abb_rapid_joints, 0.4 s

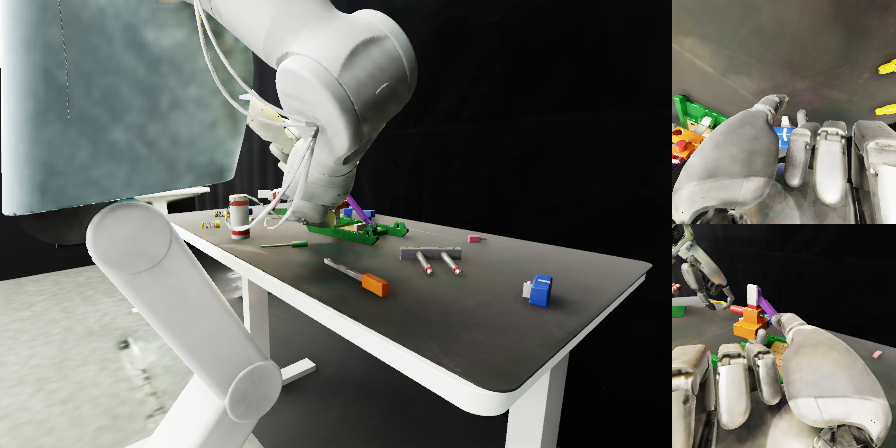R joints 39 -41 8 98 54 -6 15, 427 -13 95, 83 48 29, 7 -60 80, 20, tips -35 -81 200, -31 -104 198, -18 -75 101, 2 -78 93, 20 -85 82. L joints 97 -31 -51 59 -75 -1 2, 568 246 43, -7 2 -100, 99 -8 -7, 23, tips -45 84 194, -44 116 195, -21 77 100, 0 79 94, 18 86 83. Camera -139 -683 200, 63 75 -19, 77 -64 0
T_ROB_R: MoveAbsJ [38.6,-41.1,8.5,98.2,54.1,-5.7,14.9], vmax, fine, tool0;
T_ROB_R: g_MoveTo 19.6;
T_ROB_R: Set_thumb [-35.2,-81.4,200.0];
T_ROB_R: Set_index [-30.9,-104.5,198.5];
T_ROB_R: Set_middle [-17.5,-75.4,101.5];
T_ROB_R: Set_ring [2.3,-77.6,93.4];
T_ROB_R: Set_little [20.0,-84.8,81.7];
T_ROB_L: MoveAbsJ [96.8,-30.7,-51.4,59.4,-74.6,-1.0,2.4], vmax, fine, tool0;
T_ROB_L: g_MoveTo 23.2;
T_ROB_L: Set_thumb [-44.8,84.1,194.4];
T_ROB_L: Set_index [-44.4,115.5,195.3];
T_ROB_L: Set_middle [-20.6,77.5,100.0];
T_ROB_L: Set_ring [-0.4,79.2,93.9];
T_ROB_L: Set_little [17.9,86.0,82.7];

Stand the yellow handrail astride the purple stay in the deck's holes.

T_ROB_R: g_MoveTo 21.8;
T_ROB_R: Set_thumb [-34.9,-82.1,199.7];
T_ROB_R: Set_index [-30.7,-103.8,198.2];
T_ROB_R: Set_ring [2.3,-77.5,93.5];
T_ROB_L: MoveAbsJ [93.2,-30.0,-48.5,52.5,-96.2,-0.5,1.3], vmax, fine, tool0;
T_ROB_L: g_MoveTo 24.8;
T_ROB_L: Set_thumb [-44.7,84.3,194.3];
T_ROB_L: Set_index [-44.1,114.8,195.1];
